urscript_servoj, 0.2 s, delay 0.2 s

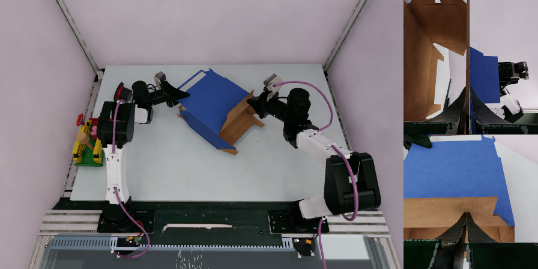R joints 8 83 44 29 -37 -5, 399 -146 197, 69 71 -14, 72 -70 -2, 0. L joints -5 137 78 62 64 -93, 491 99 122, 37 -93 2, 1 2 100, 3. Camera -163 11 941, 49 3 -87, 0 -100 -3
servoj([0.1471, 1.4528, 0.7650, 0.5121, -0.6443, -0.0789]) # right
rq_move(255) # right
servoj([-0.0853, 2.3917, 1.3530, 1.0872, 1.1114, -1.6250]) # left
rq_move(247) # left

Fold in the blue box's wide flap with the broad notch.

servoj([0.0753, 1.3351, 0.7051, 0.4510, -0.7005, -0.1190]) # right
servoj([-0.0979, 2.3854, 1.3469, 1.0422, 1.1342, -1.5681]) # left
rq_move(255) # left
